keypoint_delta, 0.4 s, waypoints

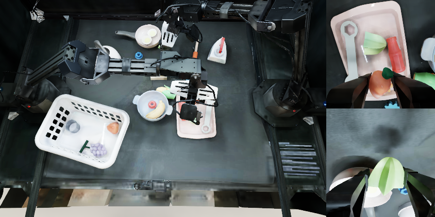R 4 737 567, -20 98 7, -20 3 -98, 40. L 112 710 292, 8 100 -4, -97 9 21, 29. Camera 784, 0 94 35, 100 0 0

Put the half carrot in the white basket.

R506486495485499465508499544 L449453487537497490479501501
